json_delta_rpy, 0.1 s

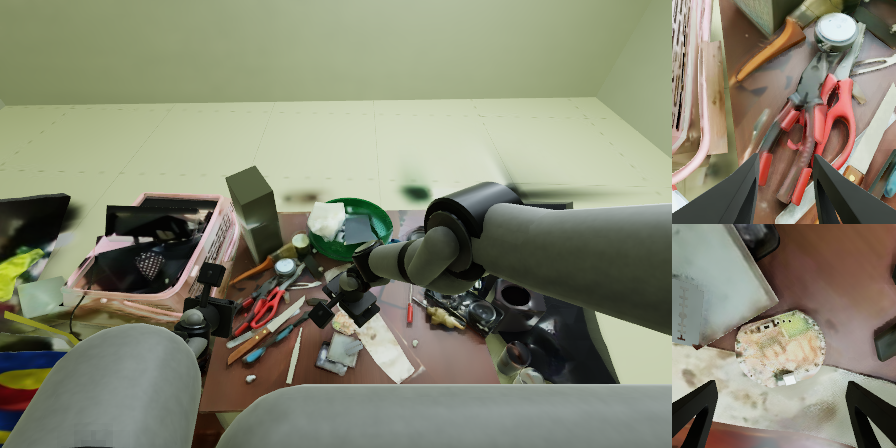R 465 29 41, -1 3 -100, 74 67 2, 82. L 444 304 106, 70 -14 -70, -20 -98 0, 34. Base. Camera 64 58 770, 69 0 -72, 0 -100 0

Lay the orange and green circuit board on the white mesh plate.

{"right": {"position": {"x": -0.1, "y": 1.0, "z": -1.3}, "rotation": {"roll": -0.6, "pitch": 0.2, "yaw": 0.6}, "grip": 0.92}, "left": {"grip": 0.38}}
